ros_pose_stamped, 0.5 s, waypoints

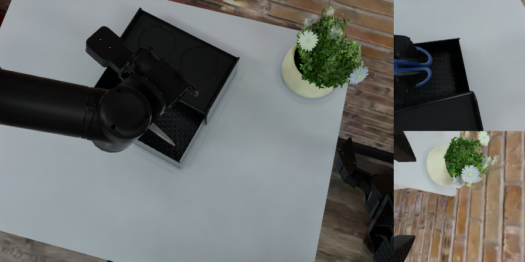R 478 -218 130, 81 15 -57, 17 -98 -2, 108. L 413 259 95, -3 29 -96, 92 -37 -15, 20. Camera 157 37 1010, 26 8 -96, 30 -95 0
right_pose: {position: {x: 0.4780, y: -0.2175, z: 0.1297}, orientation: {x: -0.882, y: -0.073, z: -0.463, w: 0.048}}
right_gripper: {position: 0.1078}
left_pose: {position: {x: 0.4135, y: 0.2591, z: 0.0948}, orientation: {x: -0.826, y: -0.544, z: -0.067, w: 0.134}}
left_gripper: {position: 0.0197}

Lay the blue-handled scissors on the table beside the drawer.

left_pose: {position: {x: 0.4088, y: 0.4324, z: 0.0882}, orientation: {x: -0.938, y: -0.313, z: -0.099, w: 0.110}}
left_gripper: {position: 0.0000}
